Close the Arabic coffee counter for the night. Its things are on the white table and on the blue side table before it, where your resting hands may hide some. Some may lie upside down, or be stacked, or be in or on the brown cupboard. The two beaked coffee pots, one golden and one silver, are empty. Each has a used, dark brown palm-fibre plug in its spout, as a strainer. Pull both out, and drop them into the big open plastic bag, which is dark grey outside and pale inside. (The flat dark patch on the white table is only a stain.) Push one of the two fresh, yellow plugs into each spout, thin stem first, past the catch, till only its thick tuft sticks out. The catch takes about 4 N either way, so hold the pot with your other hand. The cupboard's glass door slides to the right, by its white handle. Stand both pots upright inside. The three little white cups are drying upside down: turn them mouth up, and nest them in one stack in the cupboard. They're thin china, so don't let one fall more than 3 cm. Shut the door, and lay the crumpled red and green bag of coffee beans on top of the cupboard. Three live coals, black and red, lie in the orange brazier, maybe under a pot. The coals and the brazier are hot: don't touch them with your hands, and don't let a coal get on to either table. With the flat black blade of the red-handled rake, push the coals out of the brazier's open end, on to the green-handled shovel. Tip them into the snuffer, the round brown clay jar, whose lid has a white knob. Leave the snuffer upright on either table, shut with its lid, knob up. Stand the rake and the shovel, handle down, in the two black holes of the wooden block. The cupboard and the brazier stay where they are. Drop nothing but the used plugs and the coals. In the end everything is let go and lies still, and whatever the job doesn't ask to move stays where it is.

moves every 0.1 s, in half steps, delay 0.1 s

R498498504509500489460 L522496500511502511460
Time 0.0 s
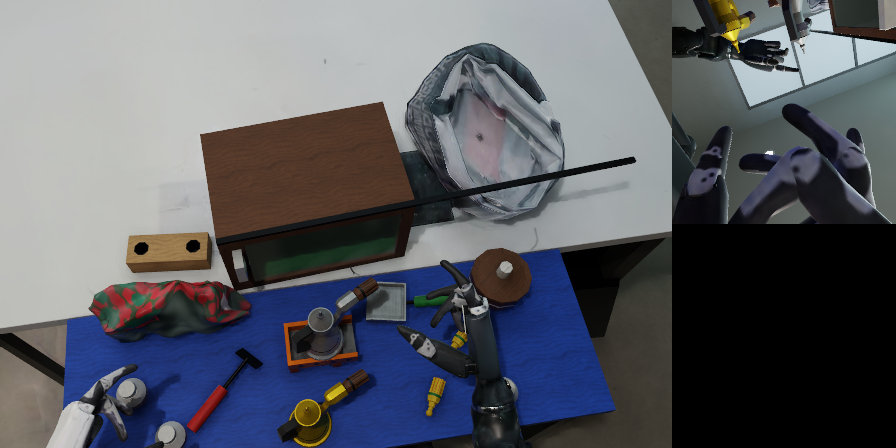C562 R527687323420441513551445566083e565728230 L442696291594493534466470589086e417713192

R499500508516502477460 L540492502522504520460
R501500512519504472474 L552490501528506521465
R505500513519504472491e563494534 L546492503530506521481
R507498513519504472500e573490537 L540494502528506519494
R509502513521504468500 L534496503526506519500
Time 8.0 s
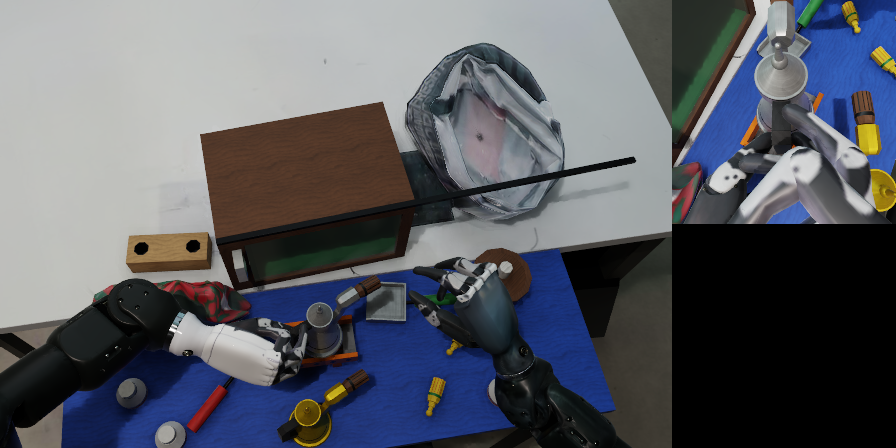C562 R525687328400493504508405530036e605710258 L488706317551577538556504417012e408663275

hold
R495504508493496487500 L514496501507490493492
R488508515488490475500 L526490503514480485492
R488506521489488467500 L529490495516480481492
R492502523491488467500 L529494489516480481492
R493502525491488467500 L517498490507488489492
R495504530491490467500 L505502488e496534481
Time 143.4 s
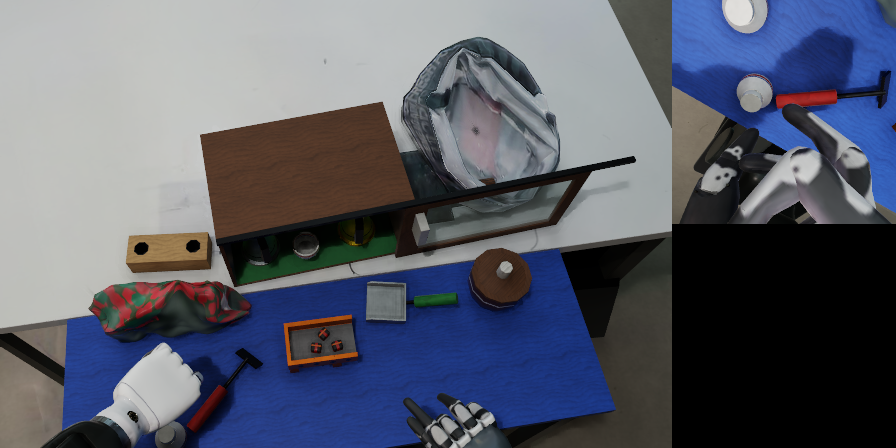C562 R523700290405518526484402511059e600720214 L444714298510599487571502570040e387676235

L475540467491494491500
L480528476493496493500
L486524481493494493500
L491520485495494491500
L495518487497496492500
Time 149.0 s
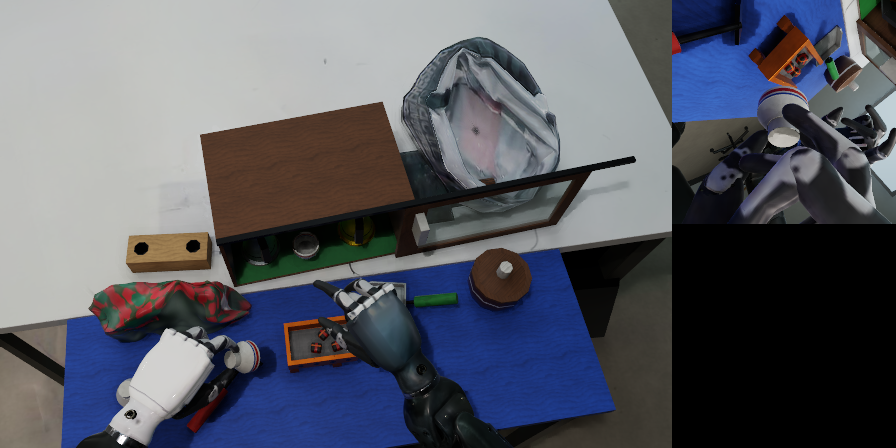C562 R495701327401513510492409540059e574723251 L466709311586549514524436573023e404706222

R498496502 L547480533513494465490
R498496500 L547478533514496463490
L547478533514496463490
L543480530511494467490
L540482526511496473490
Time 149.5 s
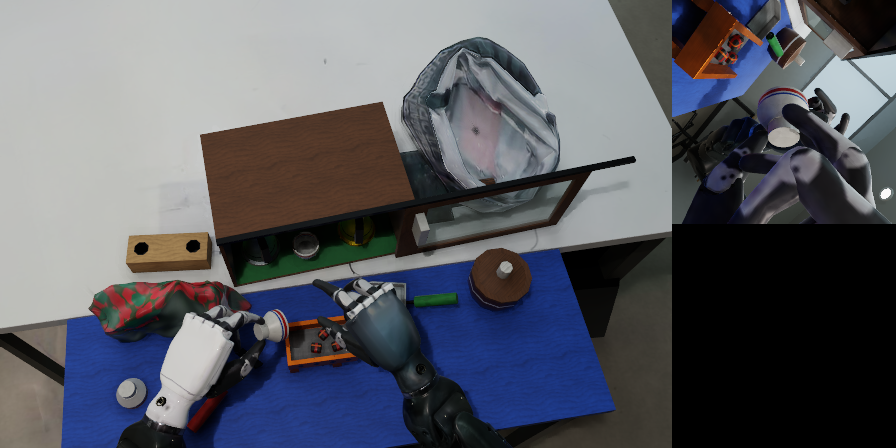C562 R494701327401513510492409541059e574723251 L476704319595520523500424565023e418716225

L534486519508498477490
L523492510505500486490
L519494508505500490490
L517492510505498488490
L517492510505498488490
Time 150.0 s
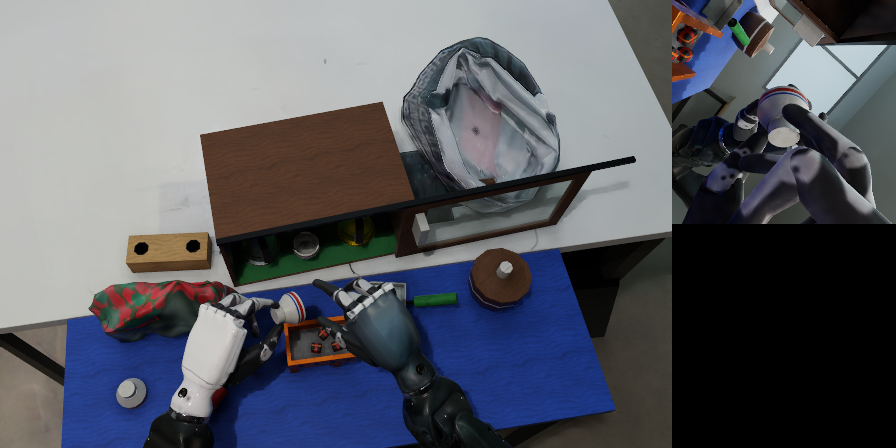C562 R494701327401513510492409541060e574723251 L481701324596504527486422561023e427721228

L519492508505500488490
L517494508505500490490
L515494508503500490490
L515492508503500490490
L512494503505500494490
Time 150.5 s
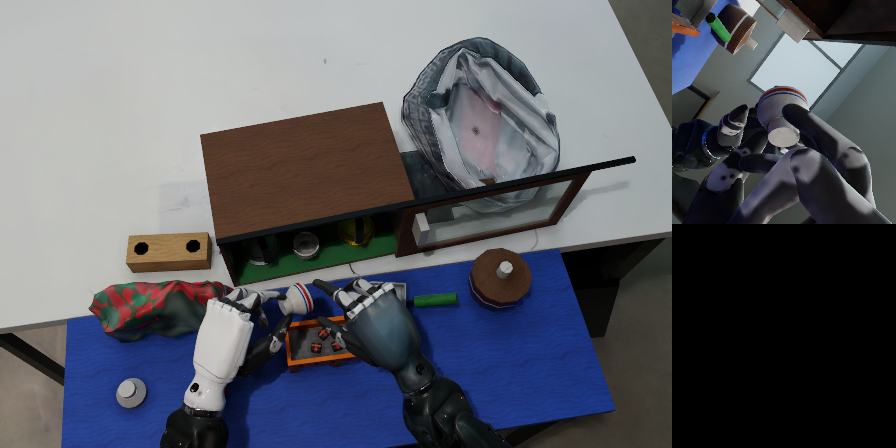C562 R494701327401513510492409541060e574723251 L484699326596496529479422558023e432722230

L508498501
L504500498
L504498498
L504498498
L504498498
L504498498
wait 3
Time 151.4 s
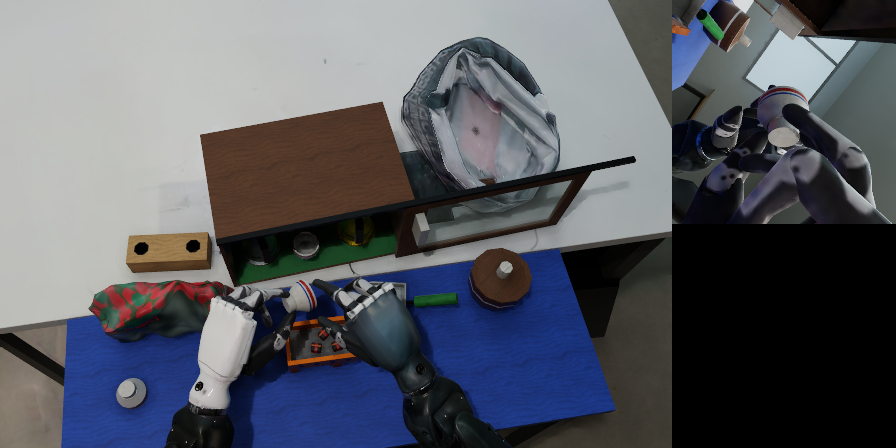C562 R494701327401513510492409541060e574723251 L485699326596493529477421557023e434723231

hold
R492502503502498500500
R483502506502496502500
R481498506502494502500
R481496504
R488496503
R488498503
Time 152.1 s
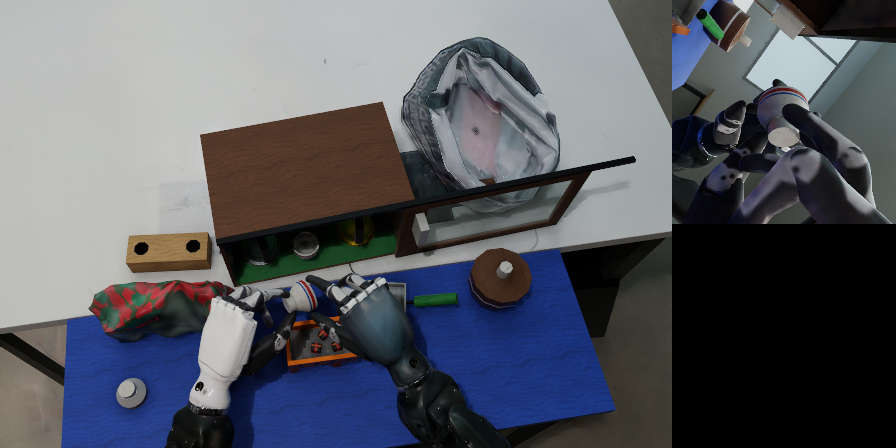C562 R492701328401512509492409540060e572723253 L485699326596493529477421557023e434723231

R486500503
R486500503
R490498501502498500465
R494496499502500500465
R496498498502500500486
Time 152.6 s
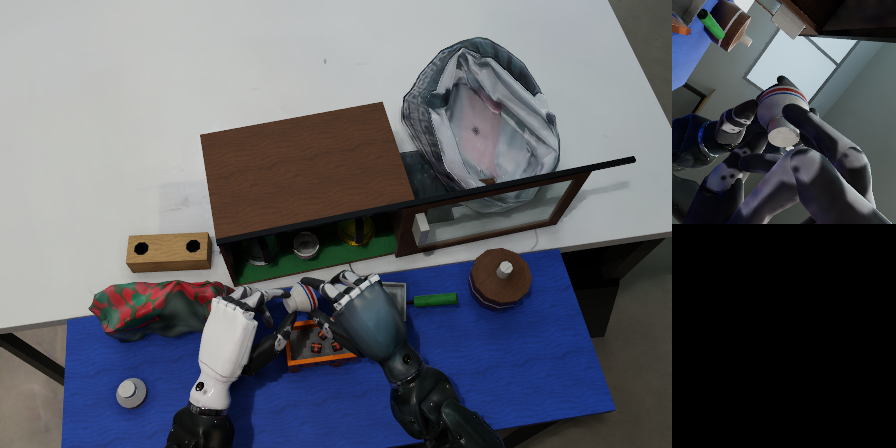C562 R490701330401512508493409541043e570722255 L485699326596493528477421557023e434723231

R496500496502498500487
R496500496502498500487
R496500498502500500487
hold
hold
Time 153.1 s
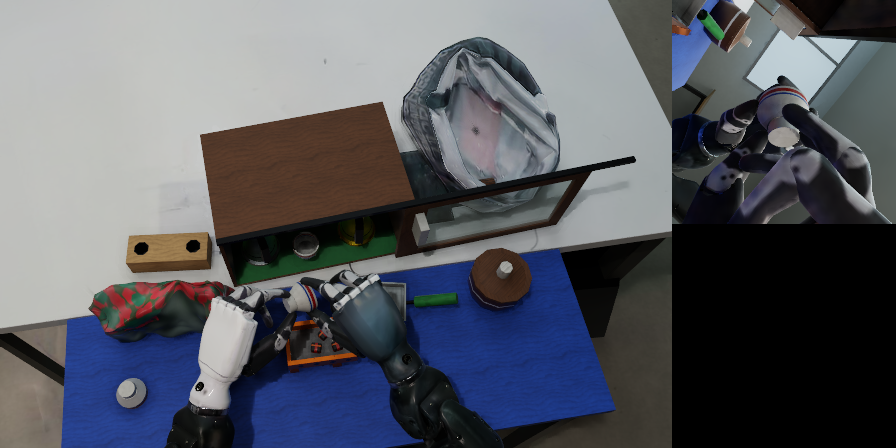C562 R490701330401511509493409540043e570722255 L485699326596493529477421557023e434723231

hold
hold
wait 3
L500500500498500500527
L500500500500500500527
L500500500500500500515
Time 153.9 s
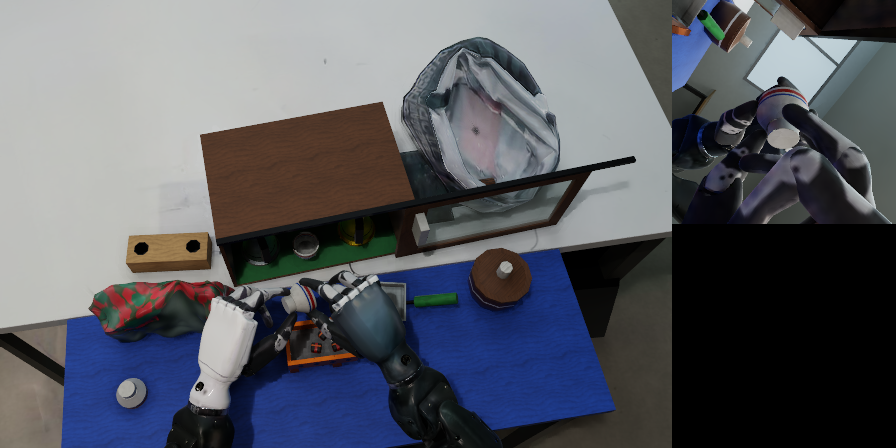C562 R489701329401512508492408539043e570722255 L485699326596494529478421557033e434723231

R508498505 L500500500500500500505
R508500505
R506502505
R504502502
L491498491
L485496486
L487498487
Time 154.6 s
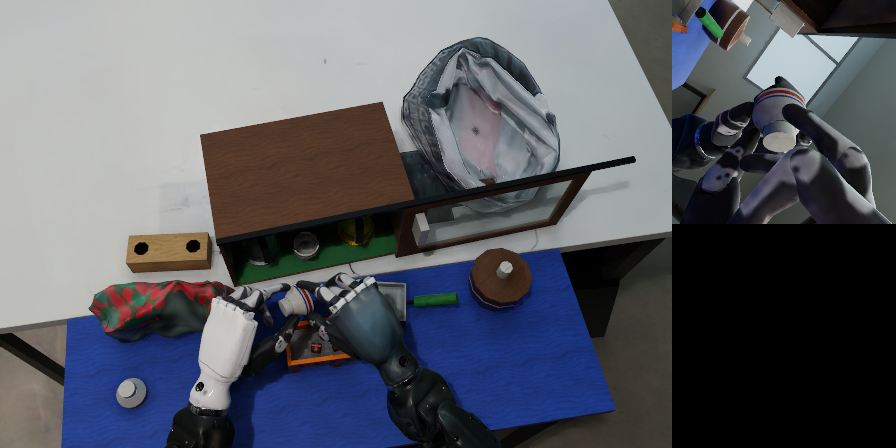C562 R488701329401512508492408539043e570722255 L485698326596493528477421557040e434723231

L487500487
L489498487
L487496489
L487498489
L485498488
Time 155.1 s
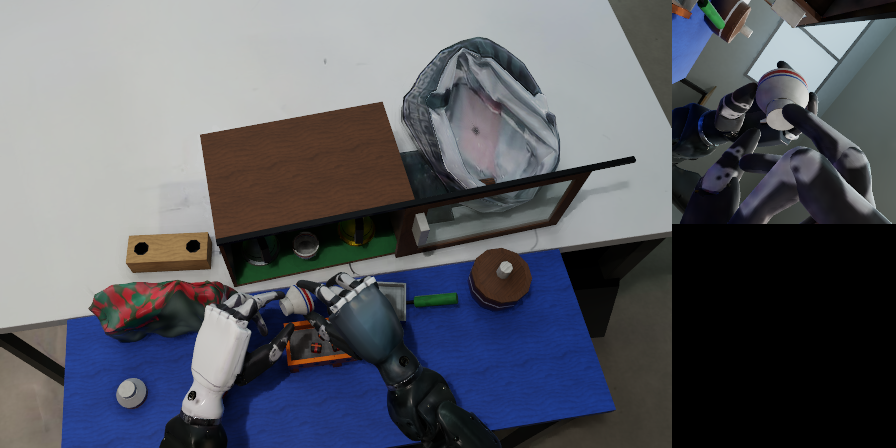C562 R489701329401512508492408539043e570722255 L483696323596493527478420556040e432723228

L489500491
L492502495
L496502500
L496502500
L496502500
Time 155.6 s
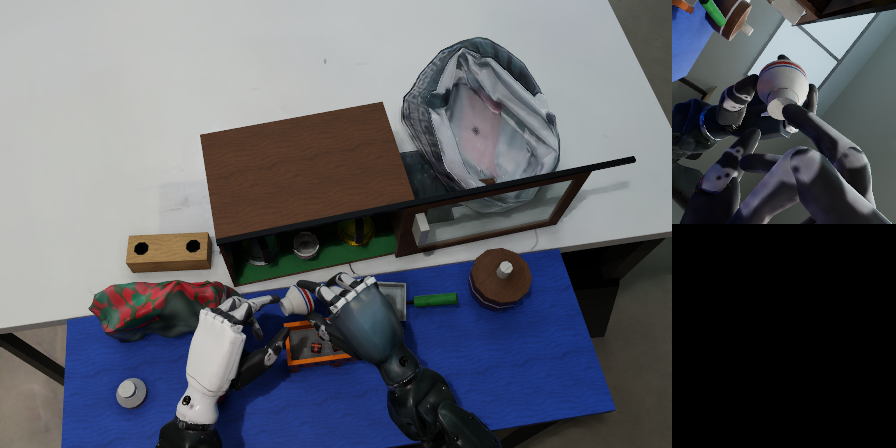C562 R489701329401512508492408539043e570722255 L482696321596493527478420556040e431722226

L496502500
hold
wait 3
R504506478509498487490 L475516491487500505495
R509514455518496476490 L451530483477498510495
R510514465512496483490 L457522486485496511500
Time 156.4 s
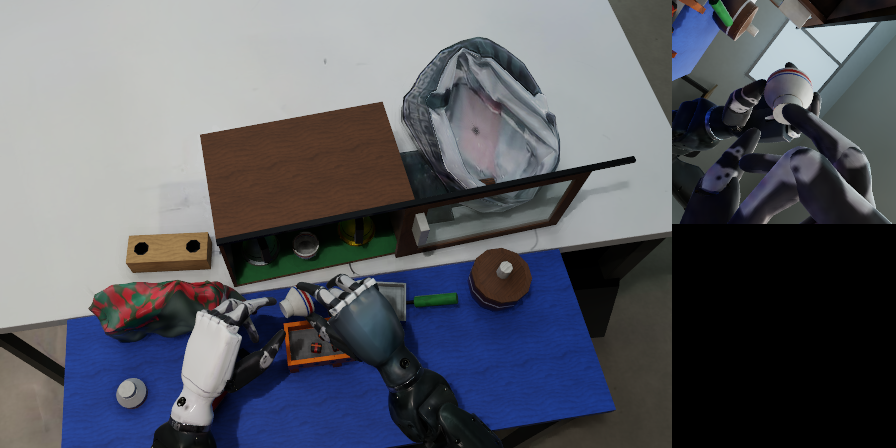C562 R489701326402516508488407534043e571722254 L479698320596496528479424562040e428722225

R515518475510498483490 L457522484485498511500
R511516471516498476490 L450528479477500510500
R508512477514498481490 L455524484481498510500
R510514483514498481490 L451524483483498512500
R508514485518498476490 L448530479477500512500
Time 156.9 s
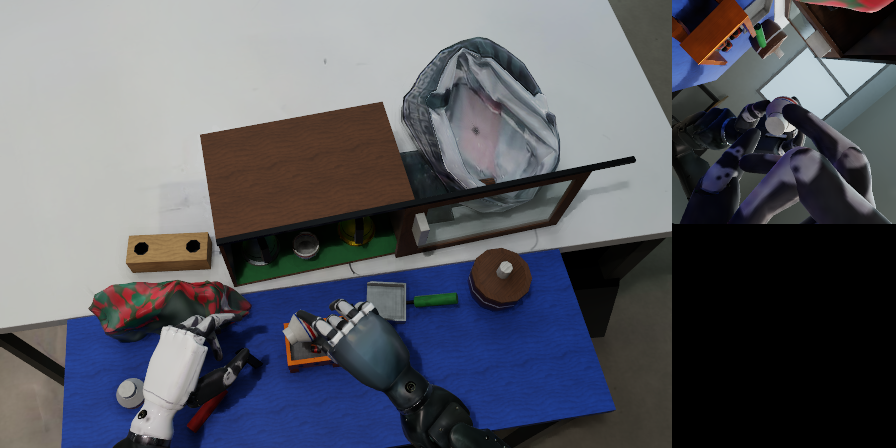C562 R490704320405531509472407522043e578722253 L468705317595509529484434573040e418717218

R505510486514498481490 L455526484483498510500
R507510495514498481490 L451524485483496512500
R507512495518496476490 L448530481477498512500
R504508498514496481490 L455522484481500510500
R506508505514496479490 L451522485483498510500
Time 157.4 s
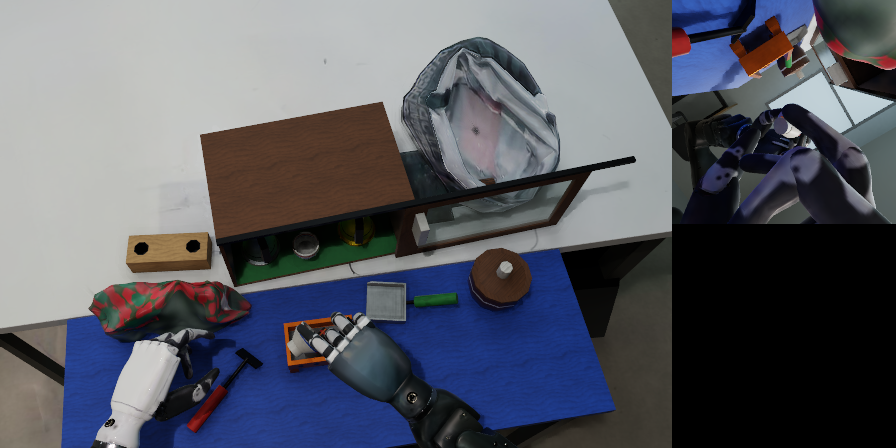C562 R492707317412545512455411509043e583721254 L456712312594523527489448584040e409711214

R501512508519496474490 L445530483477498512500e476478484
R501508508516498481490 L455526486481498510500e483484486
R502506516518498480490 L451522485483498510500
R500512520521496474490 L444530480477498512500
R502508518514498481490 L455522488483496508500
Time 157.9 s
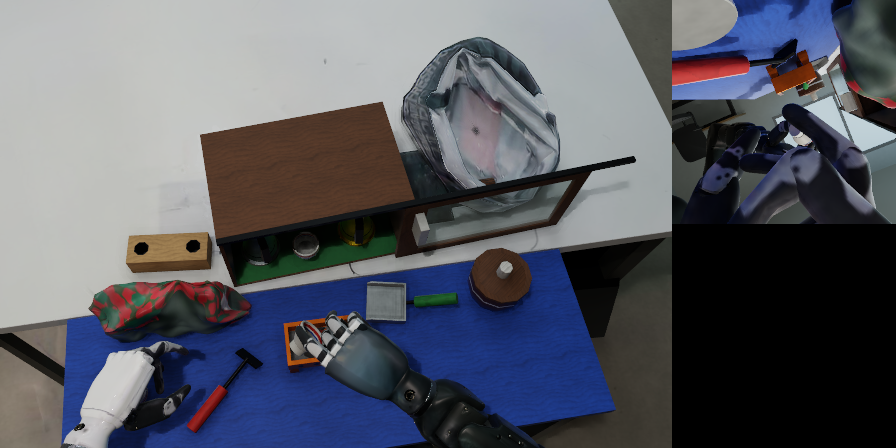C562 R492710319422560518438422494043e586717261 L444719308591536521492465593040e403705211

R501506526516498481490 L480506498496498504500
R499512532521496474490
R497512546525494470490 Le512512499
R496506556527494471490 Le512514499
R495504566527496471490
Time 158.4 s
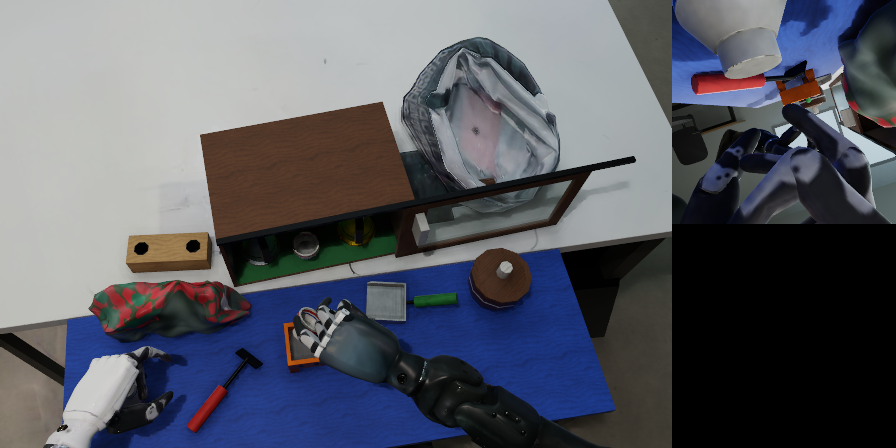C562 R492714326434570526425436482043e587712269 L441720307590538521491467594040e400703210

R493502572527496471490
R490502577525494472490
R488500579525494472490
R490494559518498482490
R488492557518496484490 Le512512499
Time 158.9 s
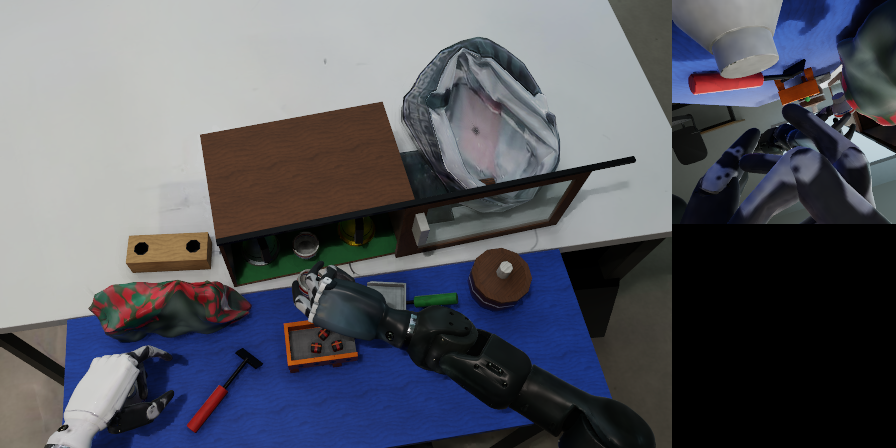C562 R492718343452579539413462470043e584702282 L441720307590538522491467594040e401704210

R484500563520494480490 Le512514499
R488498559516498481490
R484490557518496482490
R483494553518494480490
R485494549516496483490
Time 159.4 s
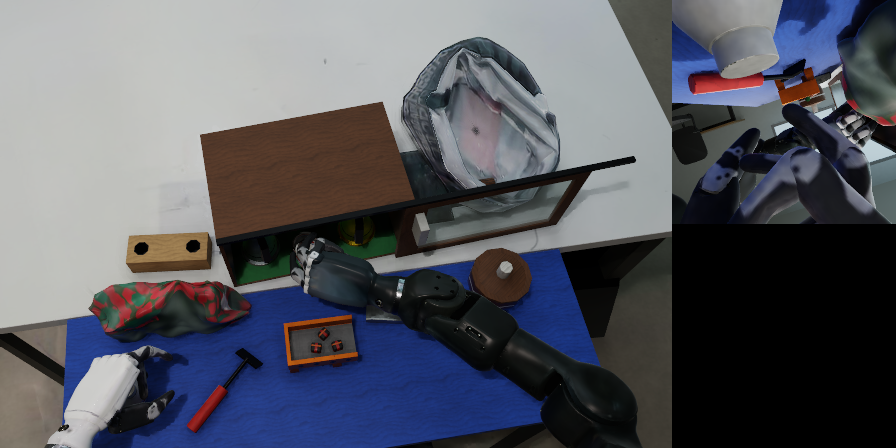C562 R491720358466580549409484463043e576694291 L441720307590538522491467594040e403705210

R484494537518496484490
R485504527518496480490
R487502513511496489490 Le514514499
R490502503 Le514514499
R494512499
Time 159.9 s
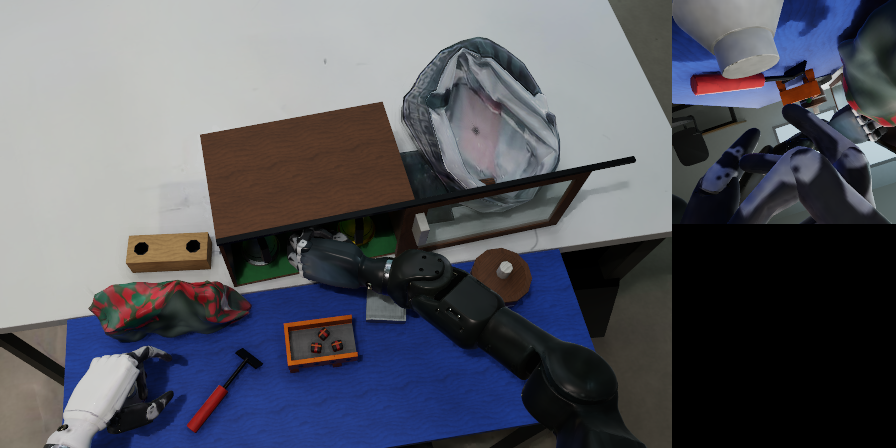C562 R489721364474578557408498460043e570690295 L441720307590538521492467594040e404706210

R496520496
R494518495
R495514493
R496516496
R496518496 Le512512499
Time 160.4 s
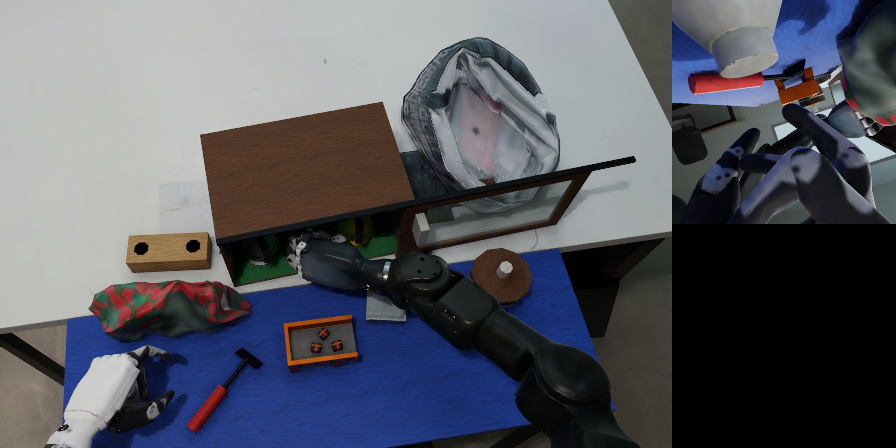C562 R489723364473577558408498460043e569690294 L441720307590538522491467594040e404707210

R498518496 Le514512499
R497512494498498498525
R497506494498498500525
R496502496500500500513
R496502496
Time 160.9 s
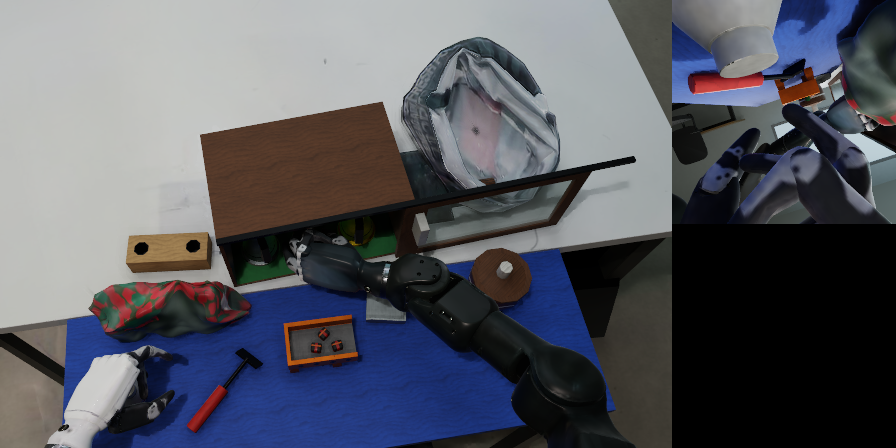C562 R489725364473577557408498460058e568691294 L441720308590538522491467594040e406708210

R498504498
R500504498
R498502498
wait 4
R505482494 L490496497495504514500
R511464487 L479492494491508527500
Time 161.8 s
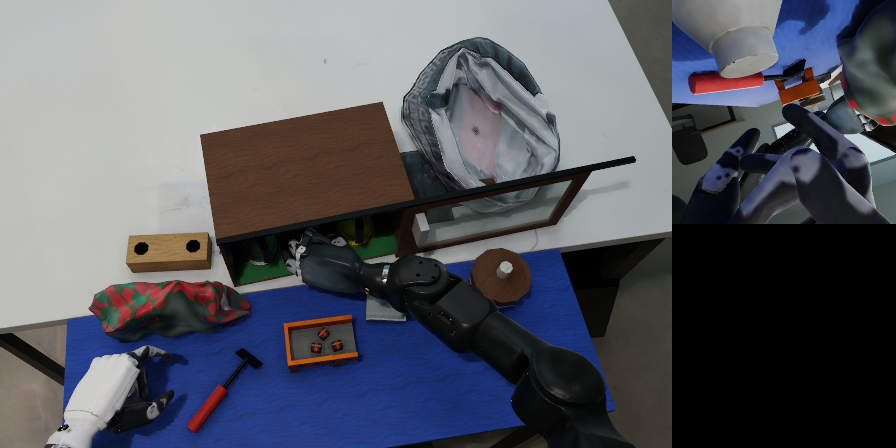C562 R488725364473578557408498460059e568691294 L441721307590539520492468594040e405708210

R513462471493502511500 L476486496491510533500
R520472464486508519500 L478486496491508533500
R516492443482510522500 L484492496489508531500e479478526
R507504428478510524500 L482496498489508531500e487484529
R507512446484506515500 L492494503494504518500
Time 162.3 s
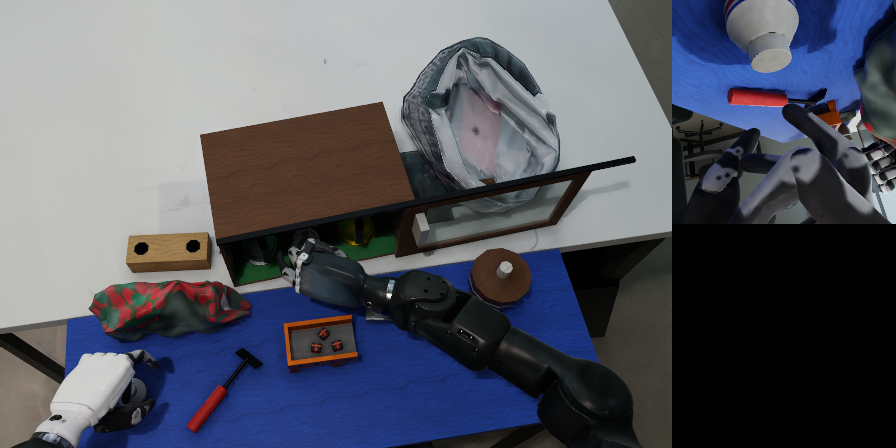C562 R488718352464579551408480466059e577696289 L435721305575566508508480598040e398700214

R505510454484506517500 L481498504494504518500
R502500456480510524500 L464508500489504527500
R498500460477510528500 L449510503489504531500e490484521
R499508474478508522500 L451508507491504527500e496492520
R498506484484506517500 L465506509494502518500
